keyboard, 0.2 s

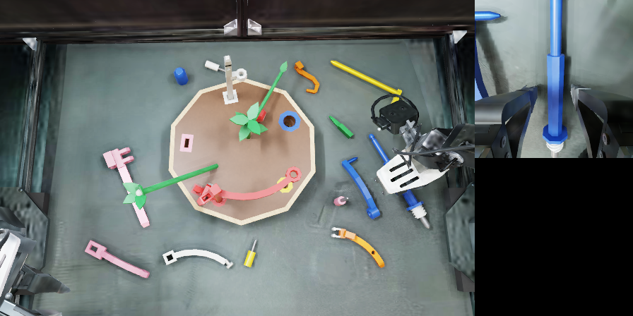R 301 704 113, 1 100 -4, 90 1 44, 35. L -243 506 -80, 46 87 -19, 36 1 93, 24. Camera 718, -1 98 22, 100 1 0

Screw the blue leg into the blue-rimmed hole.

R> x35
